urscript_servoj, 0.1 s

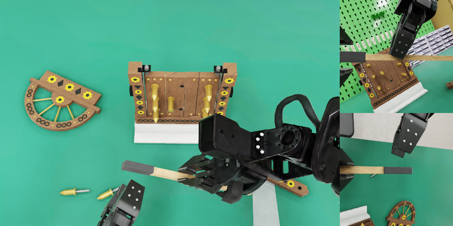R joints -53 -44 68 -121 -45 48 24, 392 26 186, 11 71 -69, 99 -7 9, 12. L joints -34 60 -113 -133 -94 73 -16, 354 121 214, 92 -38 -6, 11 42 -90, 35. Camera 140 55 832, 50 0 -86, 1 -100 0
servoj([-0.9312, -0.7747, 1.1944, -2.1159, -0.7801, 0.8401, 0.4265]) # right
rq_move(226) # right
servoj([-0.5947, 1.0465, -1.9735, -2.3246, -1.6383, 1.2765, -0.2820]) # left
rq_move(169) # left

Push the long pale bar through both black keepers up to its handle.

rq_move(255) # right
servoj([-0.5776, 1.0497, -1.9536, -2.3223, -1.6386, 1.2690, -0.2783]) # left
rq_move(168) # left
